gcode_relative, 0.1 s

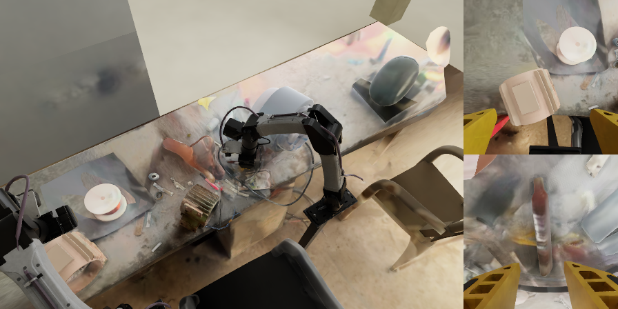R 330 -219 49, 11 -4 -99, 77 -62 11, 44. L 273 450 313, 47 2 -88, 2 -100 -1, 94. Camera -194 189 1037, 48 -31 -82, -52 -85 2

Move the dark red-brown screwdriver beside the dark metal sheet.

T1 G91 G1 X0.0 Y-1.2 Z-4.3 A0.0 B0.0 C0.0 S42.8
